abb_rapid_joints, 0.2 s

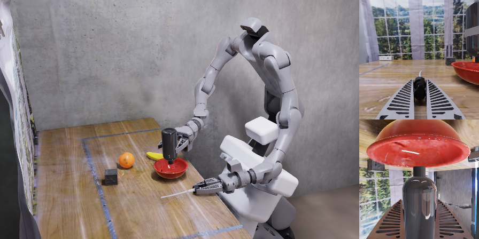R joints -15 -3 -78 -69 -143 -9 25, 600 313 151, 76 65 -7, -65 76 0, 80. L joints 66 18 -19 -61 -26 -34 -30, 527 487 21, 100 0 -4, 0 -100 0, 29. Camera 1079 1739 838, -33 -88 -34, -94 35 0
T_ROB_R: MoveAbsJ [-14.9,-3.2,-78.4,-69.3,-142.8,-9.4,25.4], vmax, fine, tool0;
T_ROB_R: g_MoveTo 80.1;
T_ROB_L: MoveAbsJ [66.1,18.5,-18.9,-60.6,-26.2,-34.2,-30.2], vmax, fine, tool0;
T_ROB_L: g_MoveTo 29.5;

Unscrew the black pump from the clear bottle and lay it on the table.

T_ROB_R: g_MoveTo 40.5;
T_ROB_L: MoveAbsJ [66.0,18.4,-18.7,-60.6,-25.9,-34.1,-30.3], vmax, fine, tool0;
T_ROB_L: g_MoveTo 0.0;
